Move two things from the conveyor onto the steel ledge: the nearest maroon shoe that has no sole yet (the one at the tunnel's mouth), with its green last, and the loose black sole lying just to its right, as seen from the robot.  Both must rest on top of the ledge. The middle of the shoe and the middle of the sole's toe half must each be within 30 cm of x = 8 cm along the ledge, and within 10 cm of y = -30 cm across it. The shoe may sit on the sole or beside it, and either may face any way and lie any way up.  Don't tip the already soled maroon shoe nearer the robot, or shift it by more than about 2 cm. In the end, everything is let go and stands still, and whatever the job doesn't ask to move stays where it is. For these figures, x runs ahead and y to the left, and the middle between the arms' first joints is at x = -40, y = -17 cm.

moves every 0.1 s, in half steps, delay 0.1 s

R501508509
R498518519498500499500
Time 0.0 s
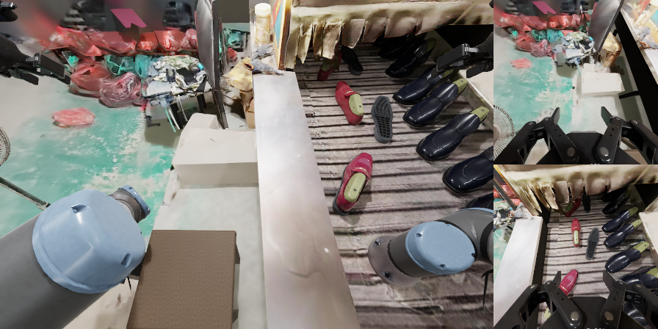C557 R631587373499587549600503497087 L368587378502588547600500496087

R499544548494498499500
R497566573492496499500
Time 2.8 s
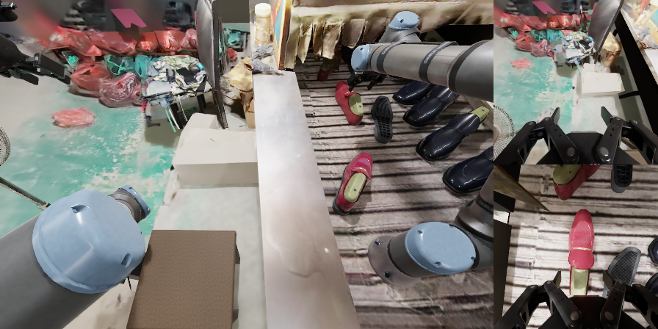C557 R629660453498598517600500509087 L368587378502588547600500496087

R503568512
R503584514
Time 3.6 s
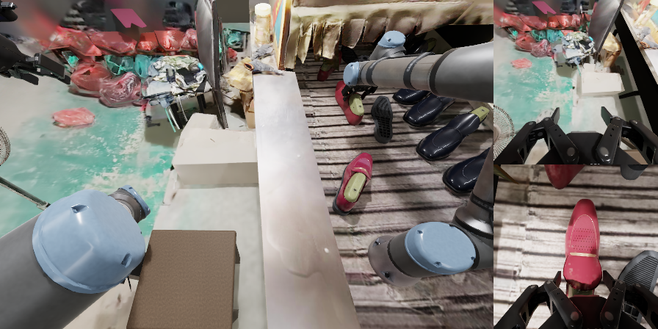C557 R629677456498598517600500509087 L368587378502588547600500496087

R501524503
R500512500500502500460
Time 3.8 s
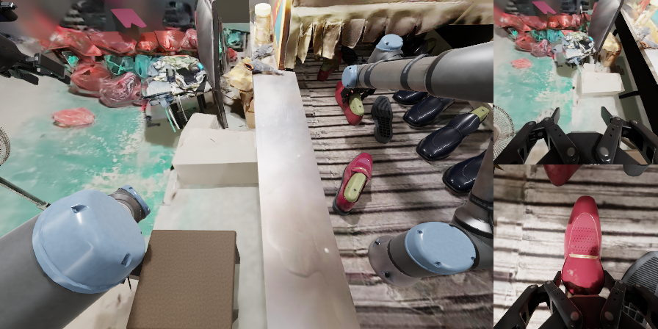C557 R629679457498598517600500509087 L368587378502588547600500496087

R501502498500502500460
R501498498500502500460
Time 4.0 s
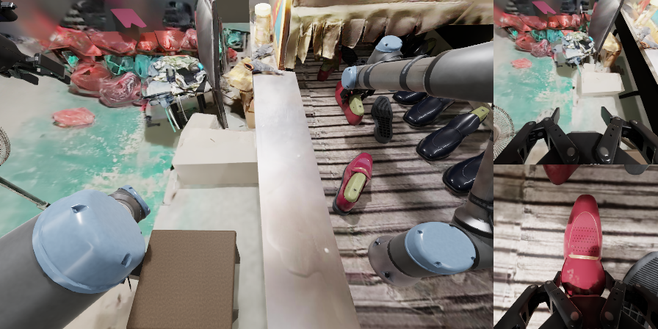C557 R629680457498598517600500509087 L368587378502588547600500496087

hold
R501498498500500500460
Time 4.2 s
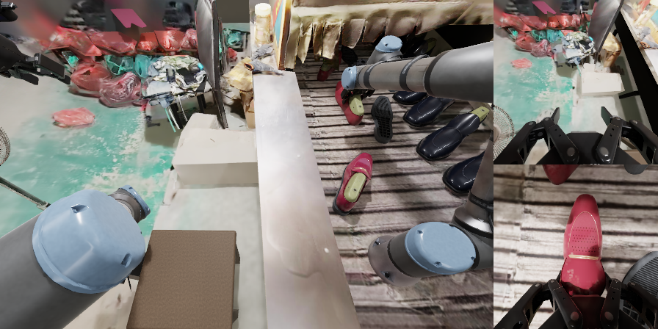C557 R629680457498598517600500509075 L368587378502588547600500496087

R501498498500500500460
R501498498500500500460
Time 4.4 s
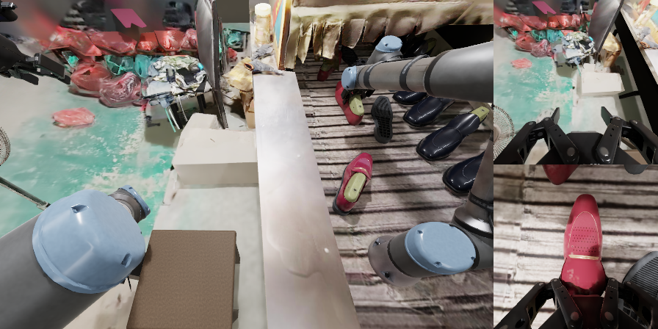C557 R629680457498598517600500509071 L368587378502588547600500496087

R501488498500500500460
R501478498
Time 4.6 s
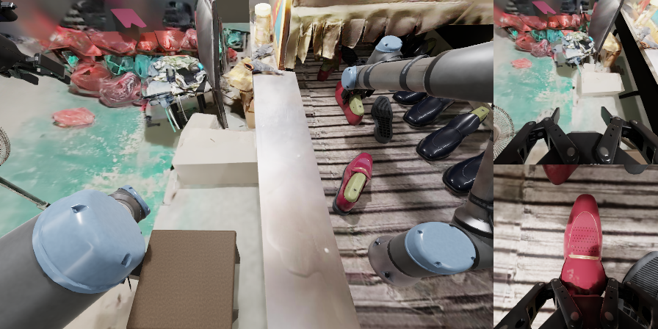C557 R629680457498598517600500509071 L368587378502588547600500496087

R502452486
R501426477
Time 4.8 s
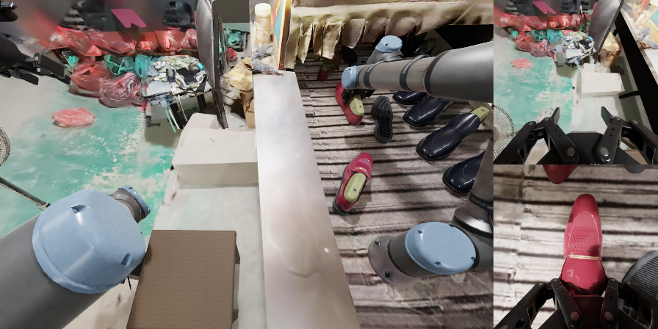C557 R629680456498599517600500509071 L368587378502588547600500496087

R505416443
R508420412
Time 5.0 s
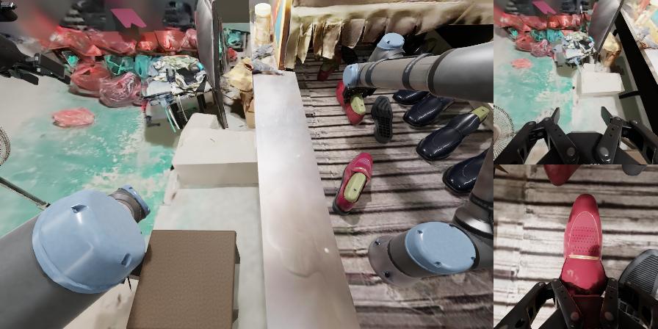C557 R629677455498599517600500509071 L368587378502588547600500496087

R509436388
R510452376
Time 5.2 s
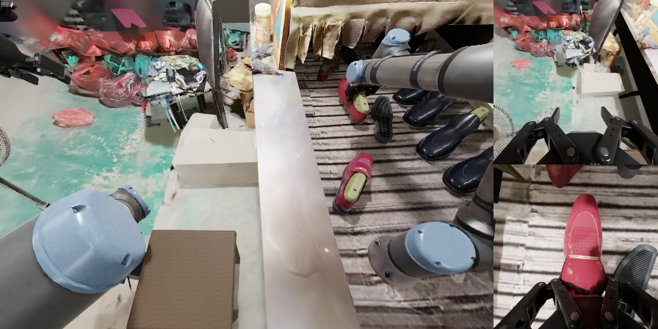C557 R630672451498599517600500509071 L368587378502588547600500496087

R507466392
R505476413
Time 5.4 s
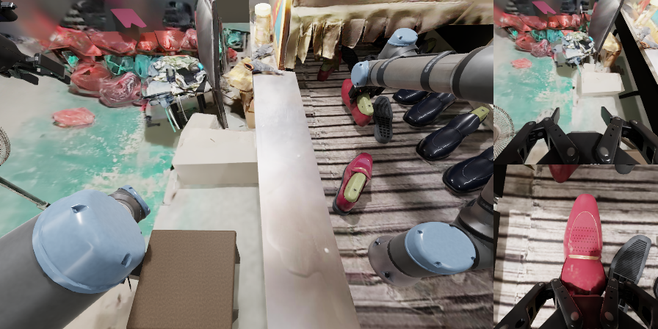C557 R630669443498599517600500508071 L368587378502588547600500496087

R502484444
R501488468
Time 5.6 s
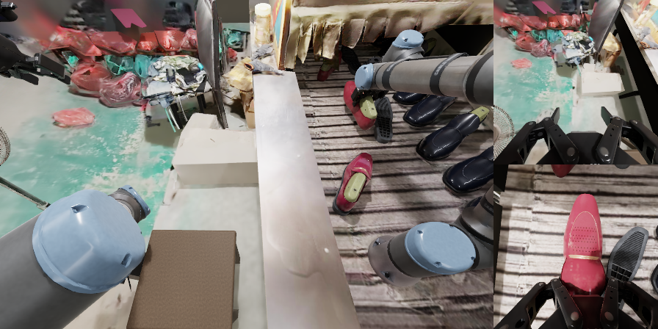C557 R631668438498599517600500508071 L368587378502588547600500496087

R500492485
R499492493
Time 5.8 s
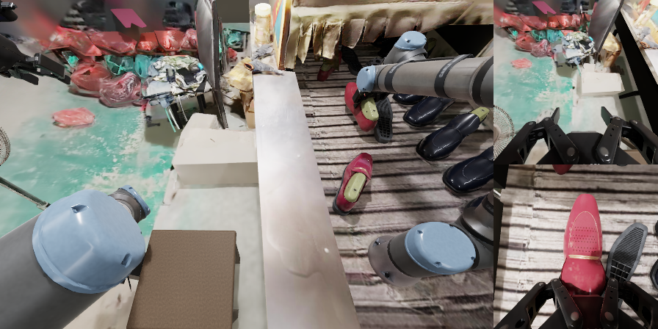C557 R631667435498599517600500508071 L368587378502588547600500496087

R499494497
R498494499
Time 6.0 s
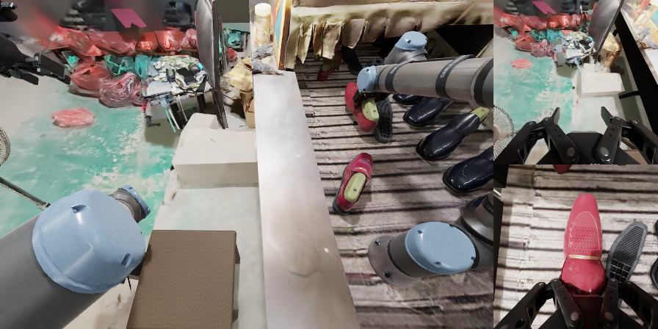C557 R631667434498599517600500508071 L368587378502588547600500496087

R497494501
R499494502
R499494502
R489488500
R482482497
R456464492
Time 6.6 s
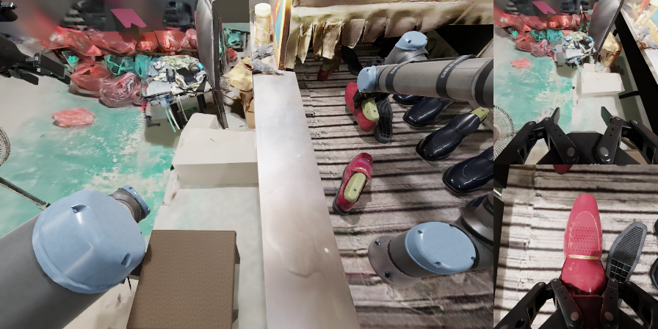C557 R631667434498599517600500508071 L368587378502588547600500496087

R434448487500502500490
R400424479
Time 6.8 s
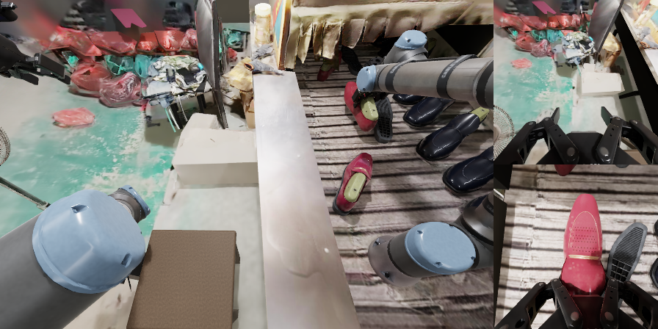C557 R629665434498598517600500508070 L368587378502588547600500496087

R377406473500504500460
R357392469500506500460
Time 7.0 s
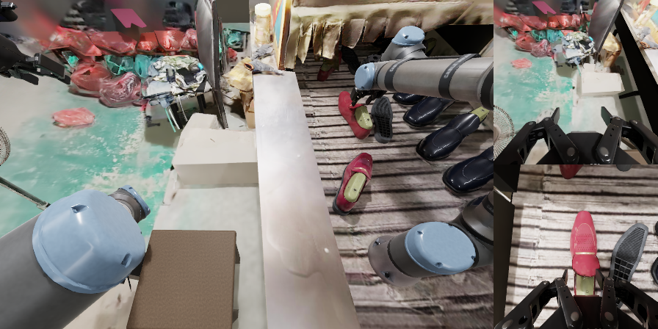C557 R624661433498598517600500508058 L368587378502588547600500496087

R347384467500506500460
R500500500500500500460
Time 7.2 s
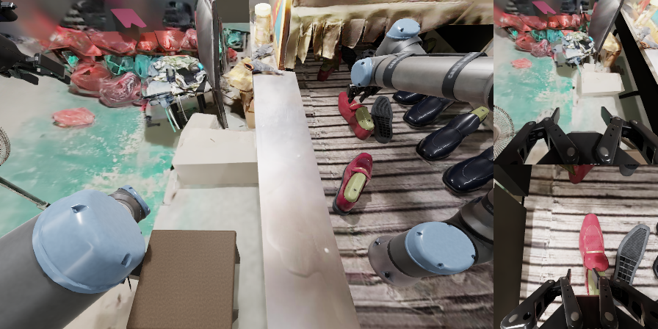C557 R615655431499598517600500507043 L368587378502588547600500496087

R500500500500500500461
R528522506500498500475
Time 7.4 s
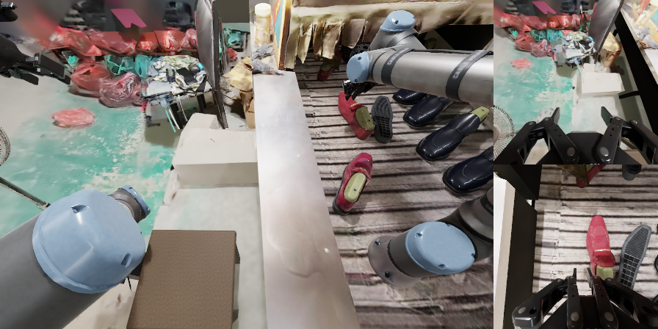C557 R610651431499598517600500506021 L368587378502588547600500496087

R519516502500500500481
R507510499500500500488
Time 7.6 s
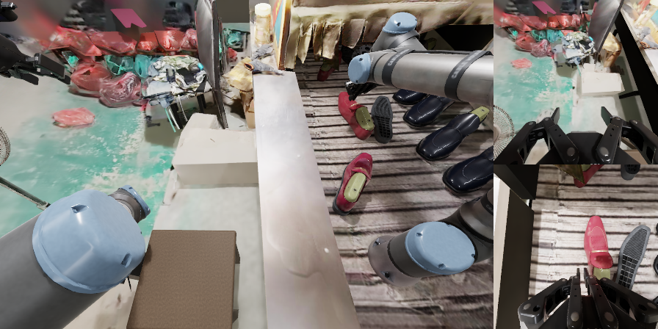C557 R612652431499598518600500507007 L368587378502588547600500496087

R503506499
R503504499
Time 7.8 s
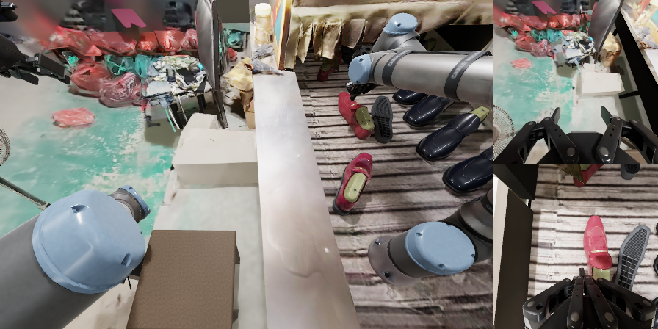C557 R613653431499598518600500507000 L368587378502588547600500496087

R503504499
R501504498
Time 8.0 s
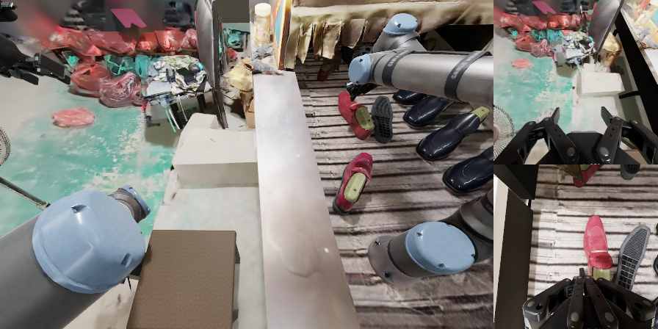C557 R613653431499598518600500507000 L368587378502588547600500496087

R512508498498498499540
R520512500496496500540
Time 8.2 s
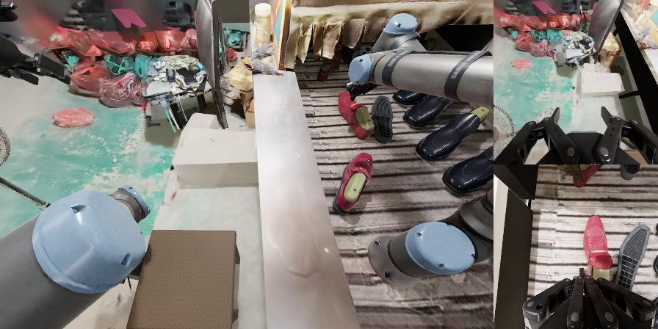C557 R613653431499598518600500506000 L368587378502588547600500496087

R545524502492492499540
R566534504487490499540
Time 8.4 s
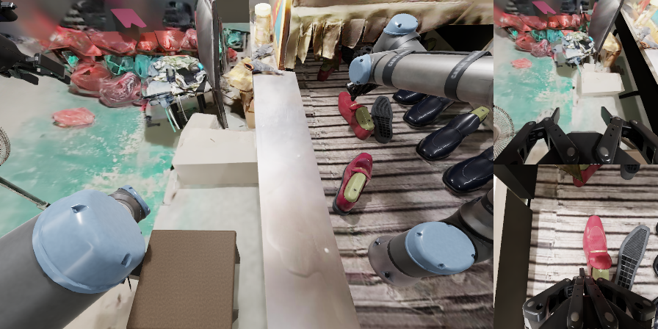C557 R614653431499598517600500507004 L368587378502588547600500496087

R586542507484486497540
R597548507481484498540
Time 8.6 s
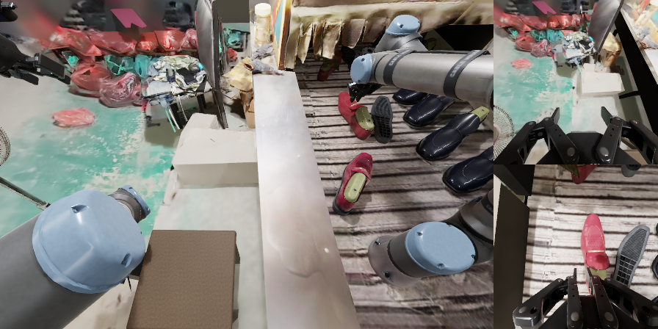C557 R617655432499599515600500509031 L368587378502588547600500496087

R587544505484486497540
R572536505486488498540
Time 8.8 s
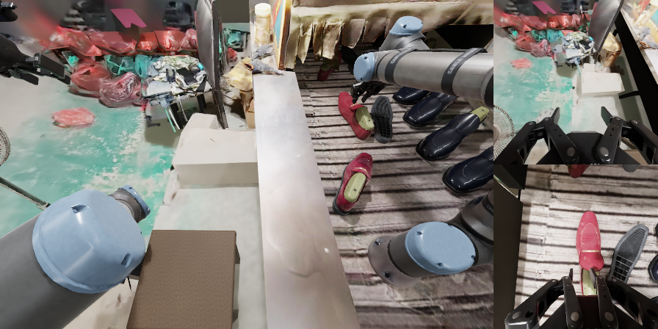C557 R623657432499599512599500512042 L368587378502588547600500496087

R549524502490492498540
R530516502494496499532
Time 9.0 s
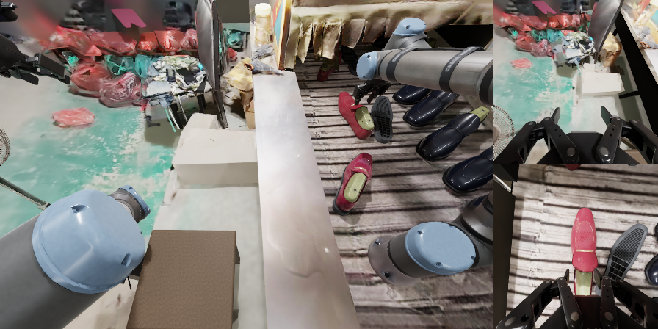C557 R627660432499600508599500515063 L368587378502588547600500496087

R517510501496498500517
R509506499497500501508
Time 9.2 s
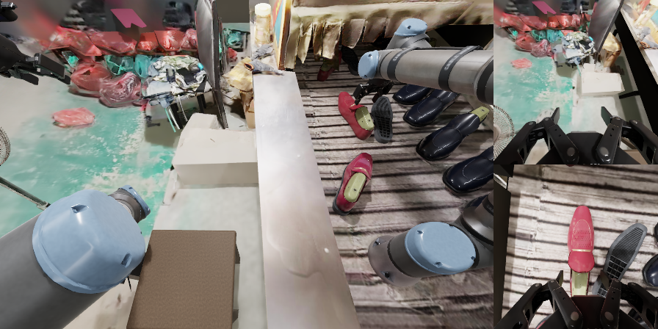C557 R630661432499600507599500516080 L368587378502588547600500496087

R504504500499500502505
hold
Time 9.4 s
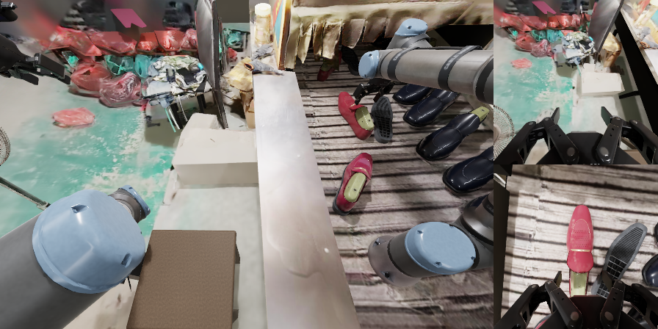C557 R630661433499600507599500516086 L368587378502588547600500496087

hold
hold
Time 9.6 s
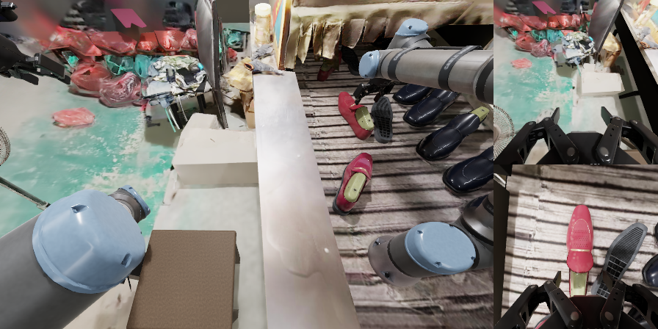C557 R630661433499600506599500516087 L368587378502588547600500496087

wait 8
R500510500
R500520500501498498500
R498542499
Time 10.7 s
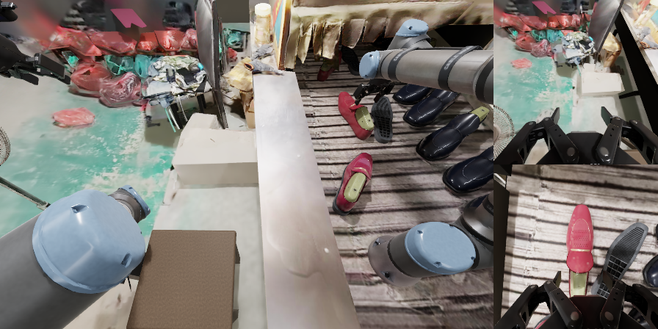C557 R630662432498600506599501516087 L368587378502588547600500496087

R498564499501496498500
R497576501
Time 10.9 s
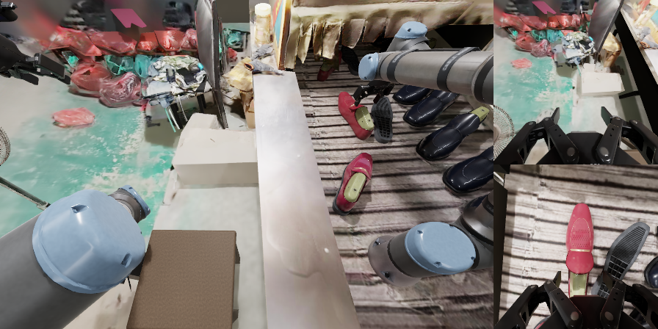C557 R630664432499600507599500516087 L368587378502588547600500496087

R497584503500496500500
R497584503
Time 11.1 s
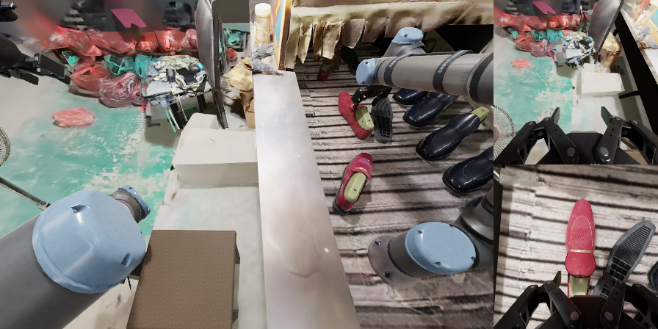C557 R630668432499600507599500517087 L368587378502588547600500496087

R496582505
R497566503
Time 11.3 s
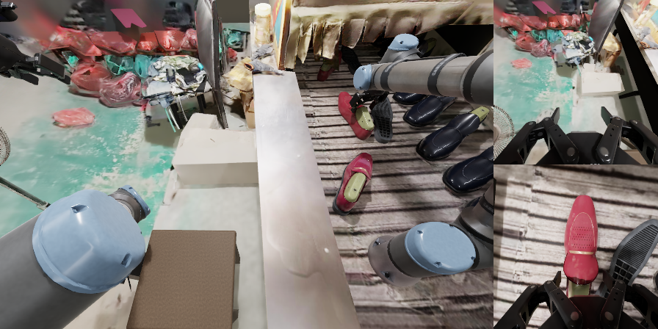C557 R630673433499600507598500518087 L368587378502588547600500496087

R497552503
R497534503
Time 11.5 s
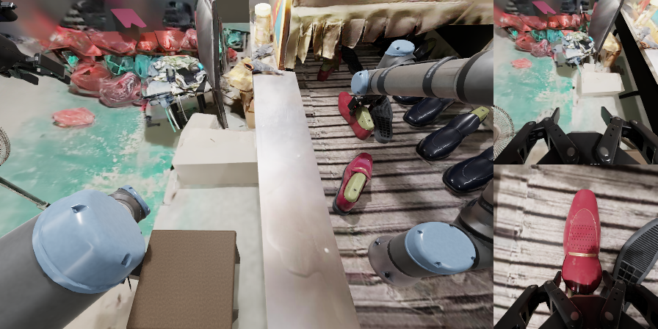C557 R630678433499600506598500518087 L368587378502588547600500496087

R497520501
R497508501500498500460
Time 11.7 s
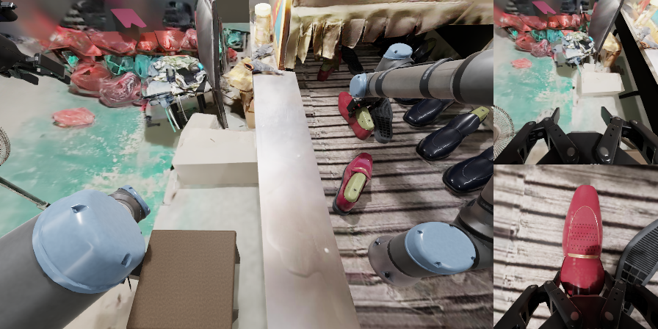C557 R630680433499600506598500518087 L368587378502588547600500496087

R497500501500498500460
R497496501500498500460
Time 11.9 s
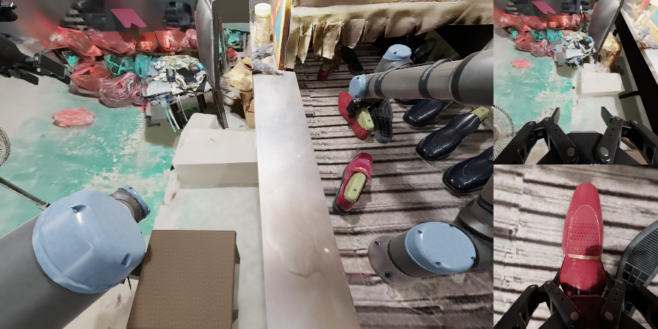C557 R630681433499600506598500518087 L368587378502588547600500496087

hold
R497496501500500500460
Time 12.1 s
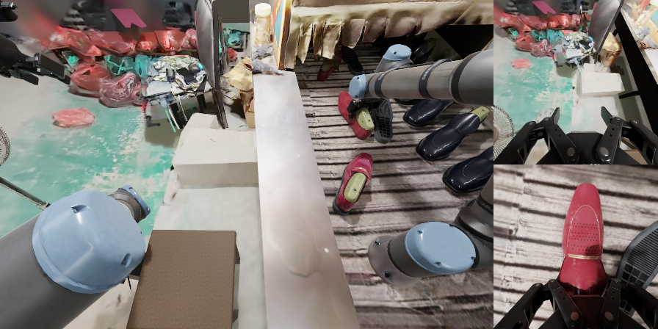C557 R630681433499600506598500519075 L368587378502588547600500496087

R502498501500500500460
R502498501500500500460
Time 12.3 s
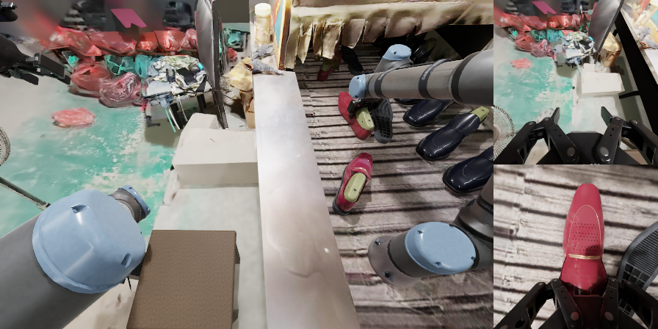C557 R630681433498600506598500519071 L368587378502588547600500496087

R502498501500500500460
hold
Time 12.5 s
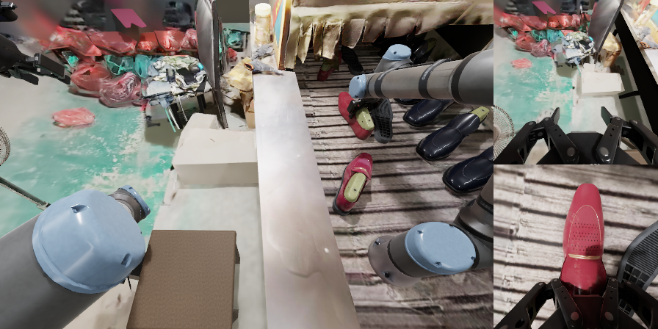C557 R630681433498600506598500519071 L368587378502588547600500496087

hold
R500488500
R499480502
R499454502
R498428504
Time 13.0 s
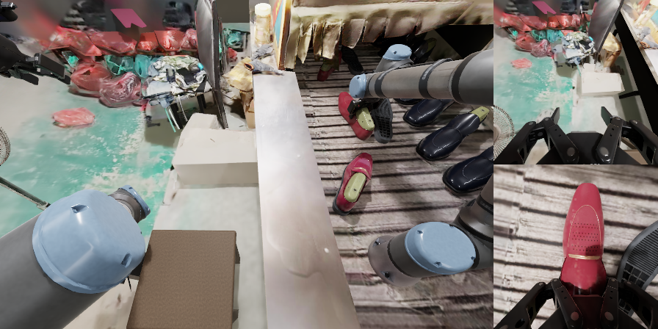C557 R630680432498600506598500519071 L368587378502588547600500496087

R498406506
R498394504
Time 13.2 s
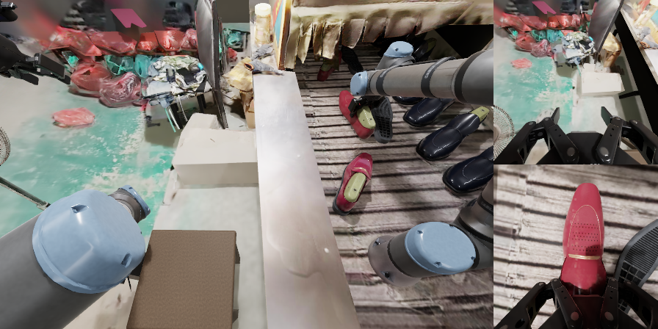C557 R630677432499600505598500519071 L368587378502588547600500496087

R498406504
R498420504
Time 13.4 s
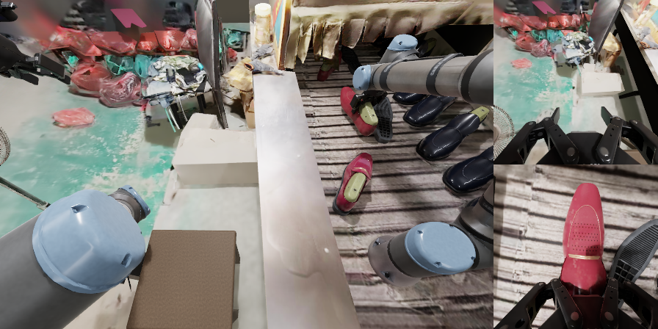C557 R630671433499600505598500519071 L368587378502588547600500496087

R498444504
R498464504
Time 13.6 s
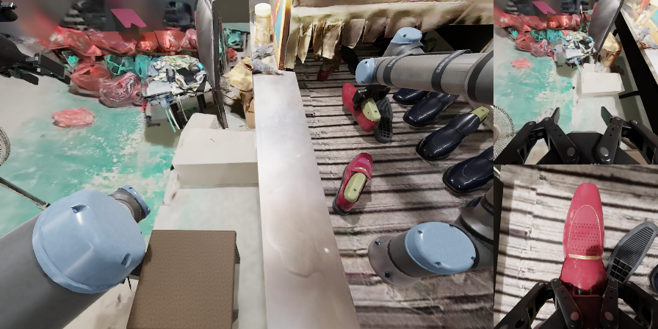C557 R630667433499600506598500519071 L368587378502588547600500496087

R498478504
R498486504
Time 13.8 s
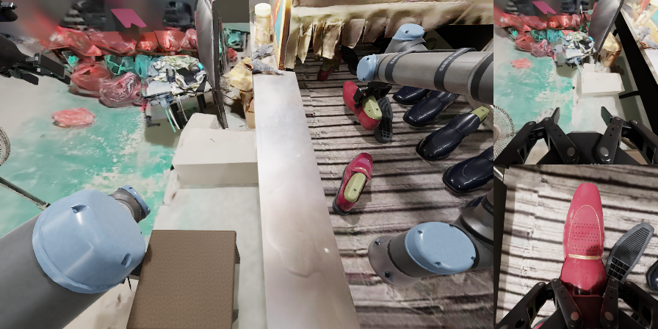C557 R630665433499600506598500519071 L368587378502588547600500496087

R498490504
R499494502
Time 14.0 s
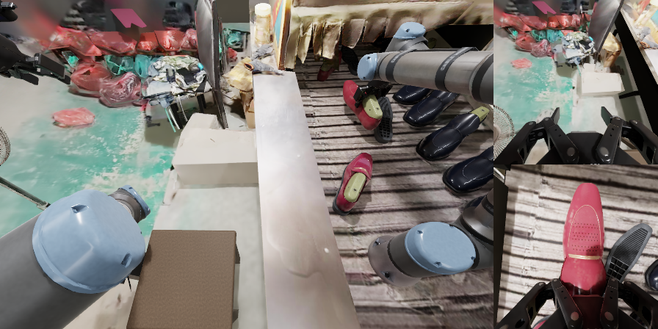C557 R630663433498600506598500519071 L368587378502588547600500496087

hold
hold
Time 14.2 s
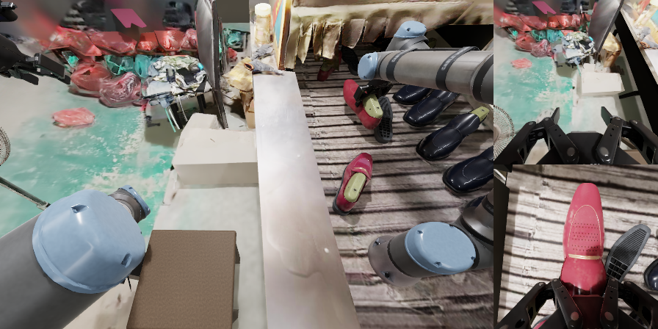C557 R630663433498600506598500519071 L368587378502588547600500496087

hold
R500504500
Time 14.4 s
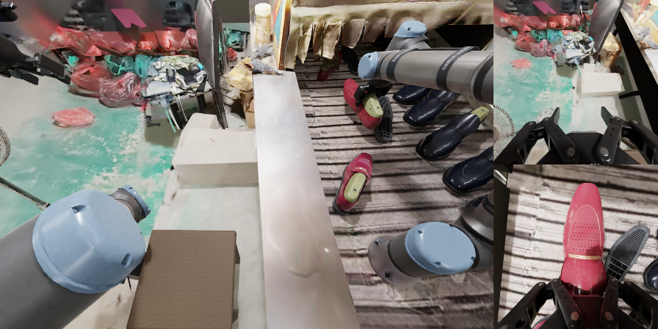C557 R630662433498600506598500519071 L368587378502588547600500496087

R500504500
R492500499
R486496498
R464482493500502500490
R446470490500504500490
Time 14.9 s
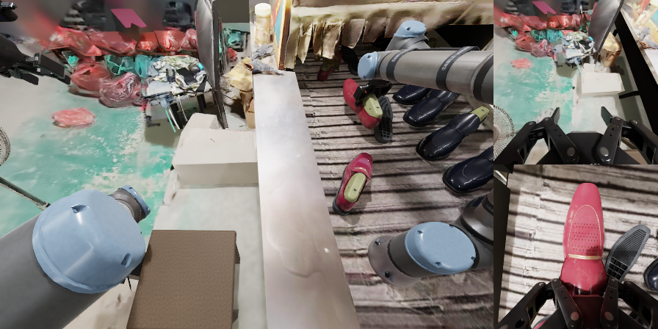C557 R629662433498600507598500519071 L368587378502588547600500496087

R418450482500506500490
R397436477498508499490
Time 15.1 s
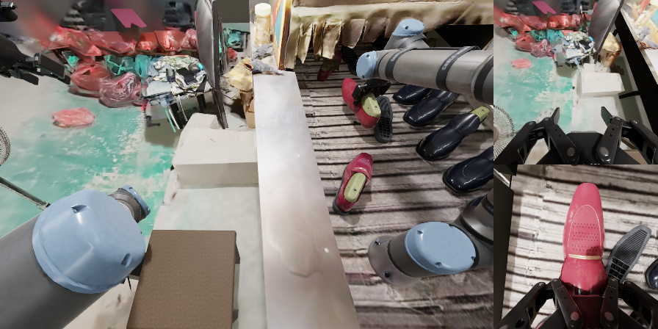C557 R626661433498600507598500518071 L368587378502588547600500496087

R377422473498510499490
R364414472498512499490
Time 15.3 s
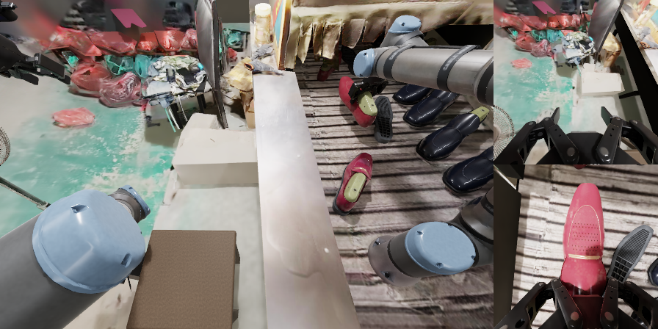C557 R621657431499600507599500516071 L368587378502588547600500496087

R353410472500512500490
R349410472500512500490
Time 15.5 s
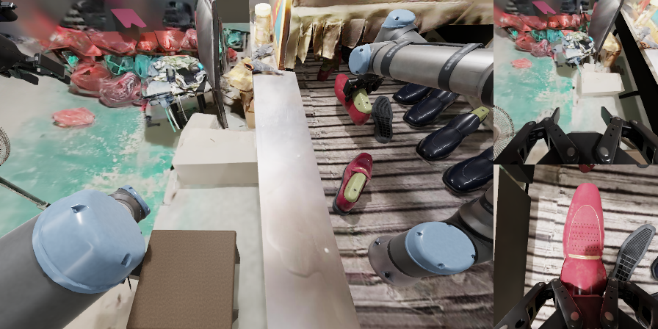C557 R613652430499600506599500514071 L368587378502588547600500496087

R342418473500510500490
R336428475500510500490
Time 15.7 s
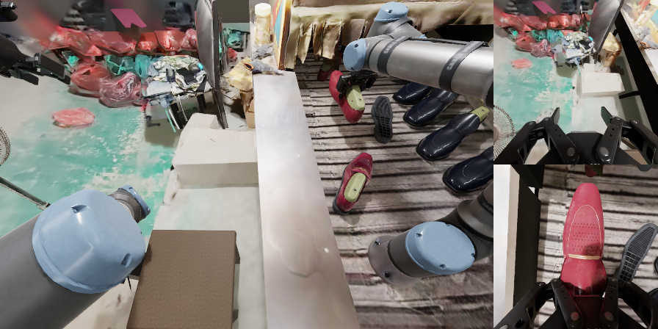C557 R604647428499600506599500512071 L368587378502588547600500496087

R330444479500510500490
R325456481500510500490
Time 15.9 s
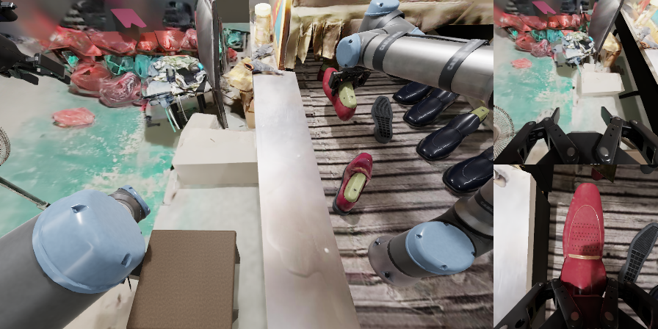C557 R594643427499600506600500510071 L368587378502588547600500496087

R322472484500508500490
R320484488500508500490
